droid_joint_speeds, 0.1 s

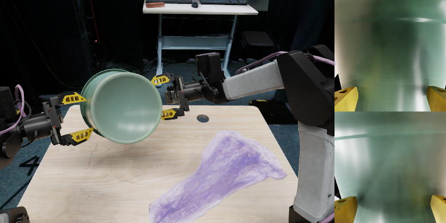R joints 25 112 70 17 -75 100, 335 25 198, -20 97 -11, -52 -20 -83, 75. L joints 10 54 20 16 66 -107, 258 201 201, 54 -83 -13, 53 21 82, 71. Camera -168 9 563, 77 -3 -63, -2 -100 2

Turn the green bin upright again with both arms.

[-0.04, -0.02, -0.14, 0.42, 0.02, -0.04, 0.22, -0.05, 0.29, -0.03, 0.56, 0.06, 0.09, 0.25]
